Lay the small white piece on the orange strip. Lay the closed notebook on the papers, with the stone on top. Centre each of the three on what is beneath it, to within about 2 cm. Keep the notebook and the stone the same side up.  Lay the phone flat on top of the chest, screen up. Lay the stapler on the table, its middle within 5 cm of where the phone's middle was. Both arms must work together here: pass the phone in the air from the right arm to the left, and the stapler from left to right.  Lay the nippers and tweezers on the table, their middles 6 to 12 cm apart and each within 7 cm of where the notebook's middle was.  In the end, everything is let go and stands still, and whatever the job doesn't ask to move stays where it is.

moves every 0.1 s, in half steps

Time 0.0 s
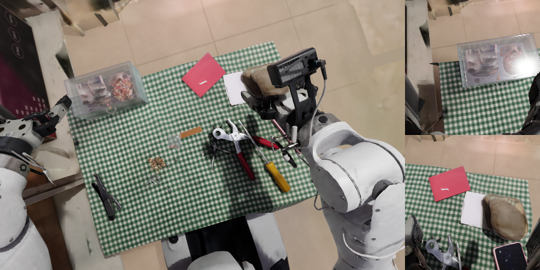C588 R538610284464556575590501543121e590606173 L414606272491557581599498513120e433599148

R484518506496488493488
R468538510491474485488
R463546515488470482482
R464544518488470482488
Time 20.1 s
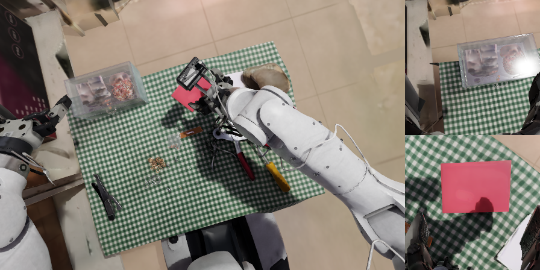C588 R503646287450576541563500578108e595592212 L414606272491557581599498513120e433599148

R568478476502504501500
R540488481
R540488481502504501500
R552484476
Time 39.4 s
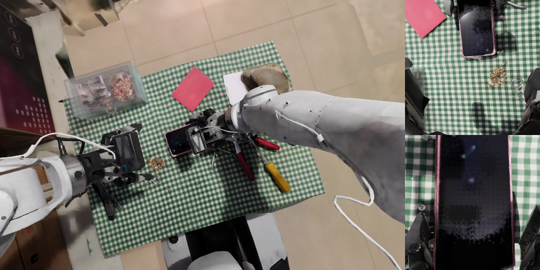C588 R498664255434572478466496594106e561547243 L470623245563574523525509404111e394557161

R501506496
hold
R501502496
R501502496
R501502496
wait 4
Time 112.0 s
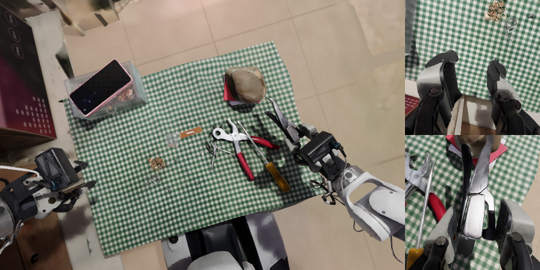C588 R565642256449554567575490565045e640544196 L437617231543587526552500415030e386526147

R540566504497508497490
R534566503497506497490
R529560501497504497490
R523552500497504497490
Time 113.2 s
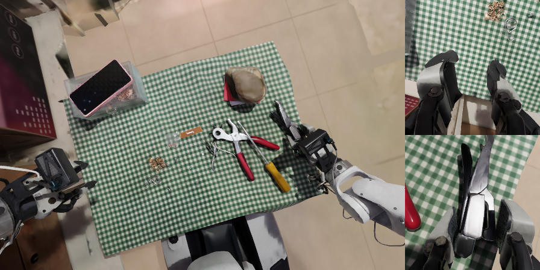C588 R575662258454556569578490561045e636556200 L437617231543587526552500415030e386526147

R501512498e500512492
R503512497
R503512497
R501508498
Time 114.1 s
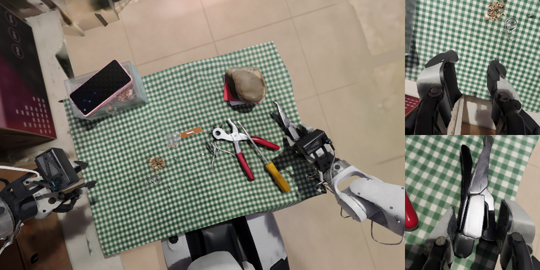C588 R575664258454556569579490561046e636558199 L437617231543587526552500415030e386526147

R501502498498500499517
hold
hold
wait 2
R496468499
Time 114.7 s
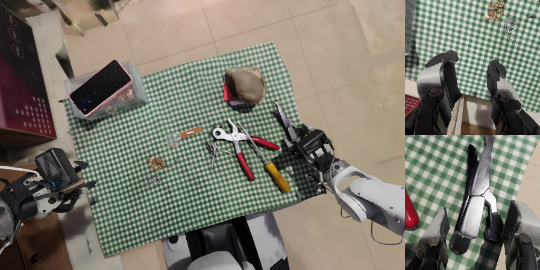C588 R575664257454557568579490561063e636558199 L437617231543587526552500415030e386526147

R492436500497500497500
R466438497489500493500
R441454495486500490500
R426460491484498490500
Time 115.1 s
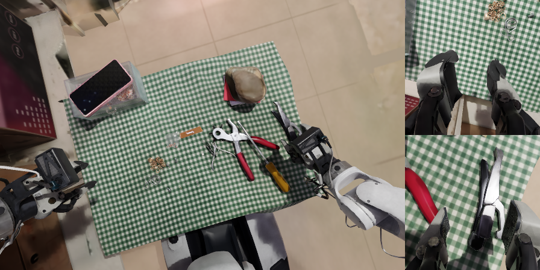C588 R568654255459567562578491562063e638550198 L437617231543587526552500415030e386526147

R426466491482498489500
R425468493482498489500
R421470492482496491500
R449478499491498496500
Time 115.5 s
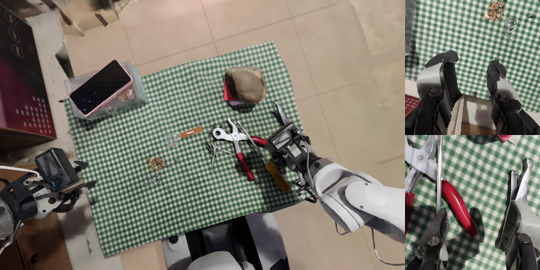C588 R555650253464578552577493564063e636553201 L437617231543587526552500415030e386526147

R447486499491498496500
R438494490484498490500
R416486490484498492500
R447488499493498496500
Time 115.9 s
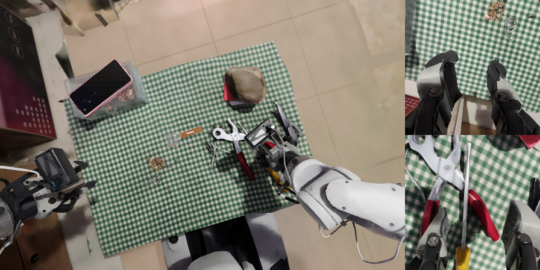C588 R544648250469585543576495565063e631561207 L437617231543587526552500415030e386526147

R447494499491498496487
R440504491484500490487
R418502491484498492491
R449500497491498496500e459538522
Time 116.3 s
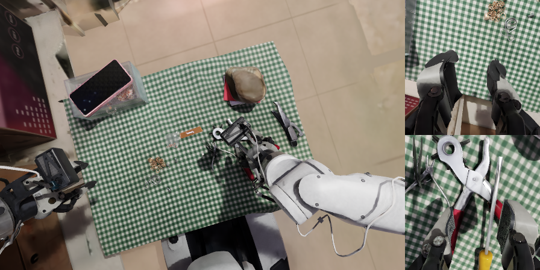C588 R533649248474591534575497566051e621568215 L437617231543587526552500415030e386526147

R451506498491498496489e456538519
R443516489486500492490
R429514488486498492493
R452506496491498494500
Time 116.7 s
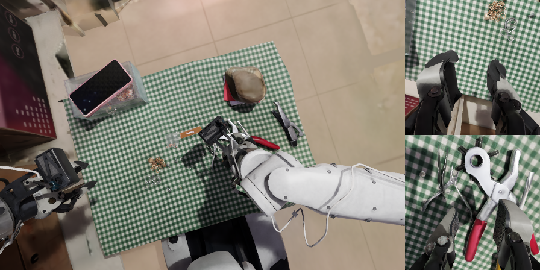C588 R522651246479595525574499567041e610575220 L437617231543587526552500415030e386526147

R461506498493500494489
R466508497493500494489
R464506497493500496493e459522508
R472506497493500496500e466520504
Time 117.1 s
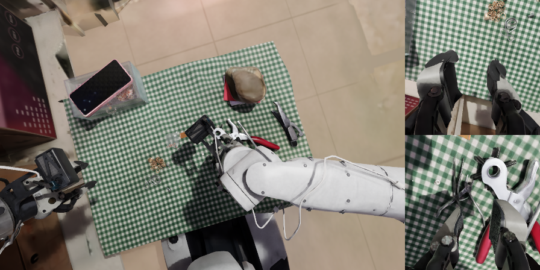C588 R516652246483596520574499567030e602578223 L437617231543587526552500415030e386526147

R476506496494500498500
R482506497497500497500
R484504498
R484502500496500499500
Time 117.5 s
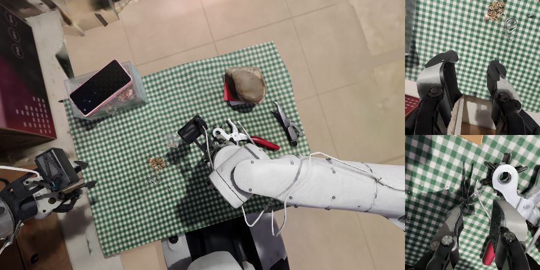C588 R512653245484597517574500567030e598580224 L437617231543587526552500415030e386526147

R486504498
R486504498497500497500
R488502499
R494500500
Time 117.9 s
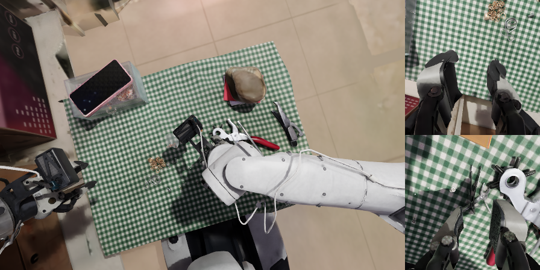C588 R510654244485598515574501568030e595580225 L437617231543587526552500415030e386526147

hold
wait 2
R501518496497504497494
R500532492495506495494
R500538485493506494500
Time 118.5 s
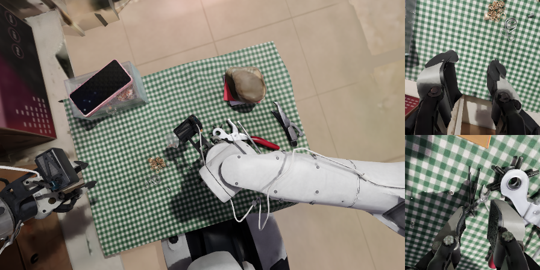C588 R510657244488598514575500566025e593581225 L437617231543587526552500415030e386526147

R500532485493506496500
R501526490495506497500
R500520492
R497516495
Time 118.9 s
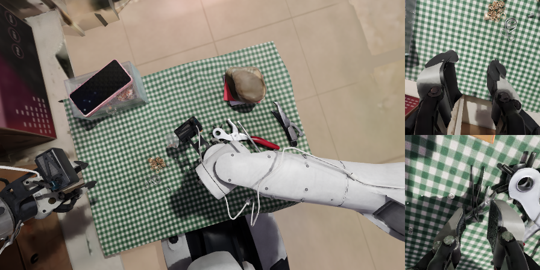C588 R510662242491599511577500563025e591583224 L437617231543587526552500415030e386526147

R499516496
R499516498
R499512498
R499510498
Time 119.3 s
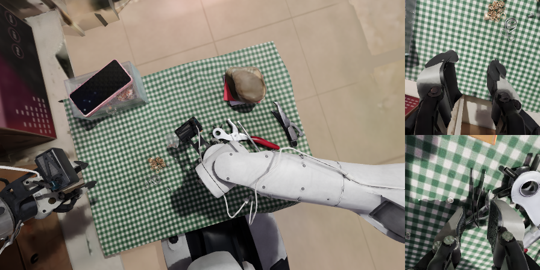C588 R510664242491599511577500563025e590584223 L437617231543587526552500415030e386526147

R499510498
R501508496
R499506496
R499504498
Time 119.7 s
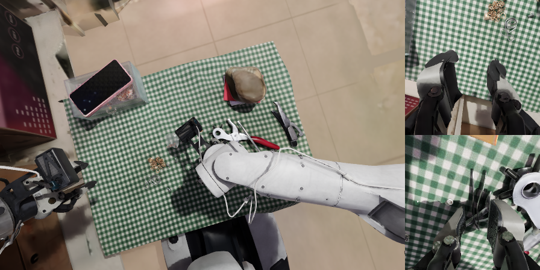C588 R510665242491599511577500563025e590584223 L437617231543587526552500415030e386526147

hold
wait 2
R501502498498500499475
R501500498498500499475
R501500498500500500487
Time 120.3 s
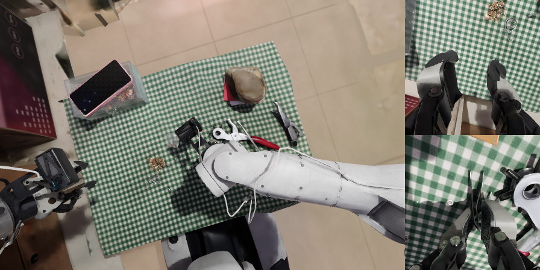C588 R510666242491599511577500563009e590585223 L437617231543587526552500415030e386526147

R501498498500500500492
R500500500500500500492
R499500502500500500492
R501482502
R499462502
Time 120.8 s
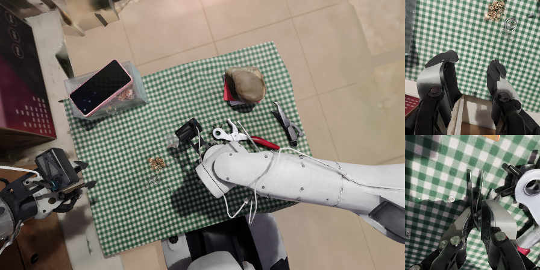C588 R510664241491599510577501563009e590584224 L437617231543587526552500415030e386526147

R496440524
R495428542
R495450536
R496480515
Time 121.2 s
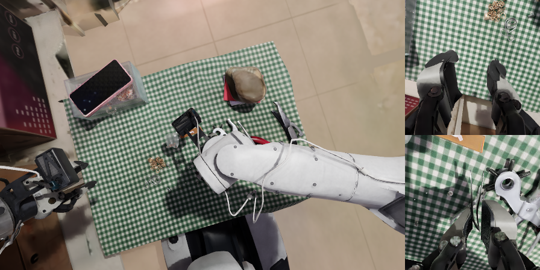C588 R509654247491599511577500563009e591580227 L437617231543587526552500415030e386526147

hold
hold
R498500522500516500492
R498502547500532500492
R495504561500538500492
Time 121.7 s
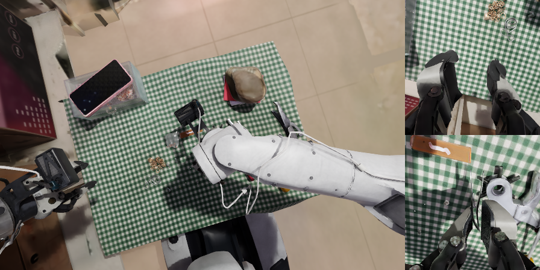C588 R510654251492599512584500555009e589580227 L437617231543587526552500415030e386526147

R493506560499538502492
R493506560499540502492
R495506561500540500492
R493506558500538500492
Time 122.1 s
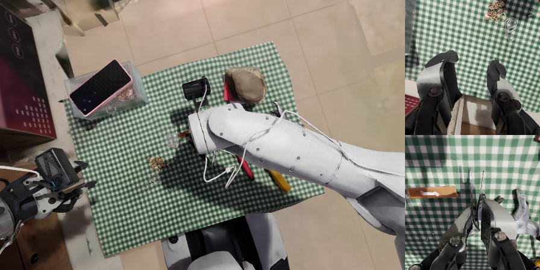C588 R509655264496599513596500526009e582582227 L437617231543587526552500415030e386526147

R493504560502538501492
R495504559502540501492
R492510546495542503492
R492512547495540503492
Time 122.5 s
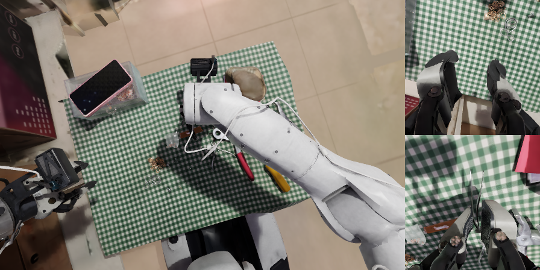C588 R508655275500599515600500503009e572588222 L437617231543587526552500415030e386526147

R493512552498540501492
R493522544498530501492
R492528531497516503492
R497524528498510501492
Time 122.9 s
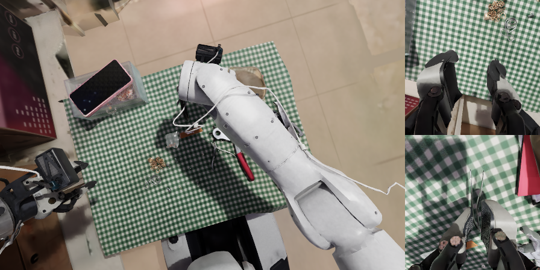C588 R507660285502599514598501482009e559589220 L437617231543587526552500415030e386526147

R498518524500508500492
R497514520500506500492
R496510514
R497504510
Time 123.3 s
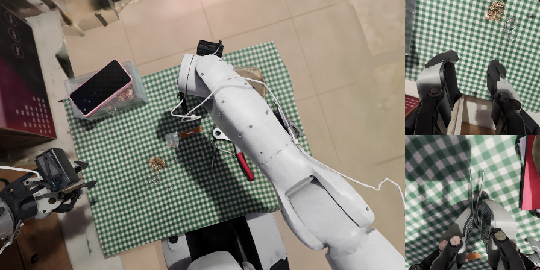C588 R507663288503599514598500479009e554586221 L437617231543587526552500415030e386526147

R497506503e482500491
R498510501e480502489
R496518493
R501514496
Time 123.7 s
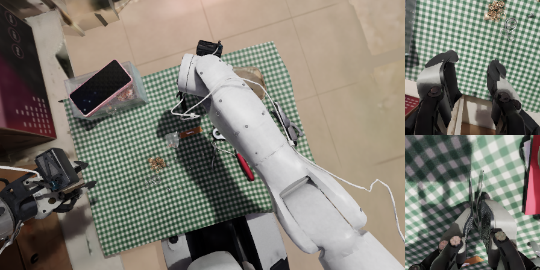C588 R506664289502599514598501479009e551586220 L437617231543587526552500415030e386526147

R501510498
R498510499
R498508499
hold
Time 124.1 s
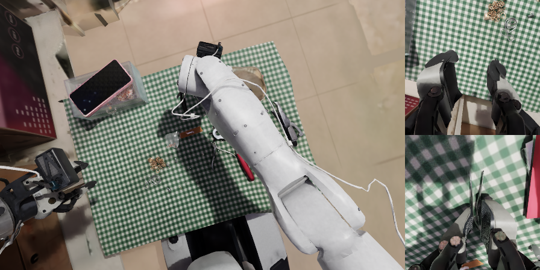C588 R507666289502599514598501479009e550586220 L437617231543587526552500415030e386526147

hold
hold
R500500500500502500514
R501500498500502500514
R500500500500502500511
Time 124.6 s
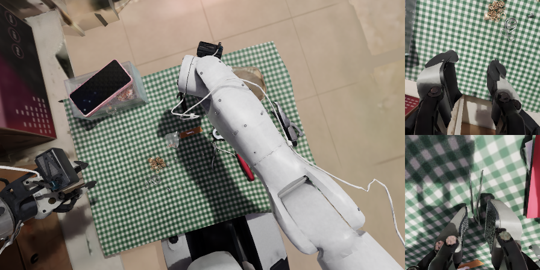C588 R506666289503599514598501478019e550586220 L437617231543587526552500415030e386526147

hold
hold
hold
hold
R499466496502494501500
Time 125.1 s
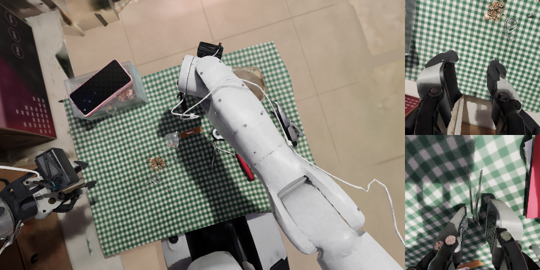C588 R506665288502599514598501478021e551586219 L437617231543587526552500415030e386526147

R498436491504488501500
R504448485512474501500
R507474473514466502500
R508496461512462501500
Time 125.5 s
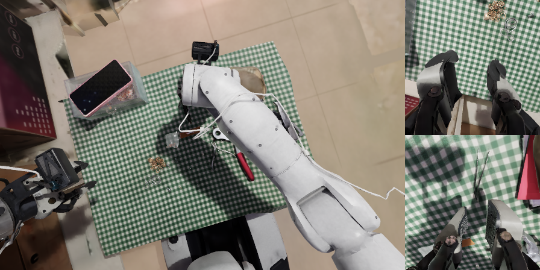C588 R506655285497598521600504497021e562592216 L437617231543587526552500415030e386526147

R507498465512462501500
R507498465512462501500
R505498464512462503500e551526464
R506498460514462504500e554522467
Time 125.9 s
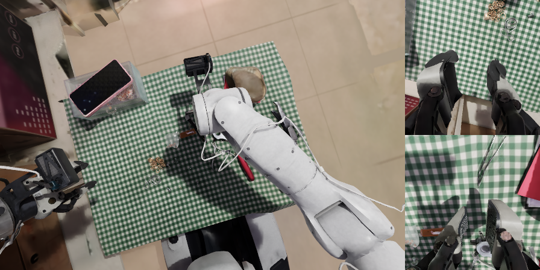C588 R506654279489596527597505522021e571597211 L437617231543587526552500415030e386526147

R509498459514464502500
R508500453514464502500
R506500446514464504500
R507502432512470501500
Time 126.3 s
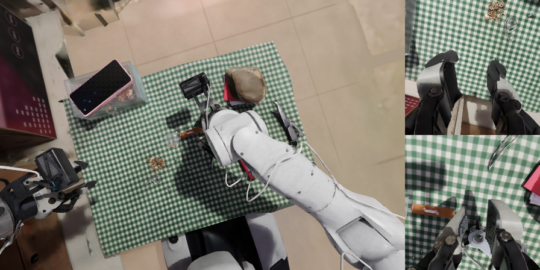C588 R507653270478591534588503548021e584600204 L437617231543587526552500415030e386526147

R509502424510476501500e567500472
R507502427508478500500e560496476
R510506428506490500500
R509508424504502501500
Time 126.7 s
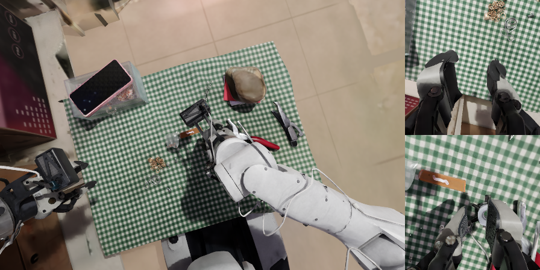C588 R508652256474589537583501556021e594600199 L437617231543587526552500415030e386526147

R508510421502506501500
R504508443
R504508452500502500500
R507506458500504500500
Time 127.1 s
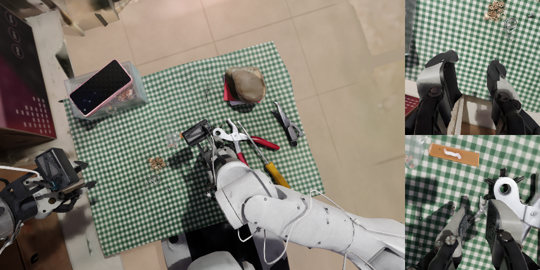C588 R509653246474588539585501553021e597601193 L437617231543587526552500415030e386526147

R505506458500504500500
R505506466
R504506470500502500500
R504506476500504500500
